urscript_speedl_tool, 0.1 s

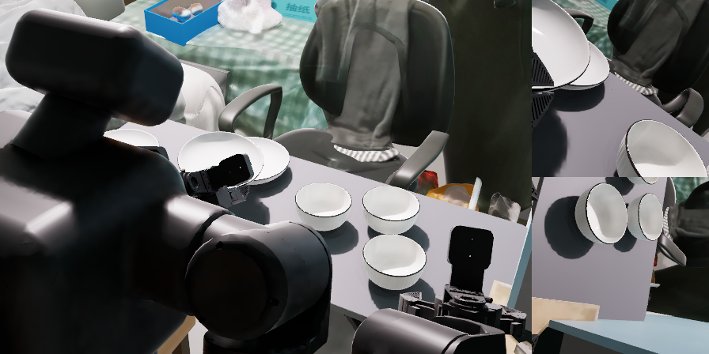R 281 717 681, 21 60 77, 97 -3 -25, 108. L -51 787 1076, 37 49 79, 33 72 -60, 6. Camera 883, 0 58 81, 100 0 0

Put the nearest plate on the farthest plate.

speedl(in_tool([0.000, 0.000, 0.000, 0.00, 0.00, 0.00]), a=5) # right
rq_move(0) # right
speedl(in_tool([0.052, -0.040, 0.137, -0.18, -0.03, -0.18]), a=5) # left
rq_move(255) # left
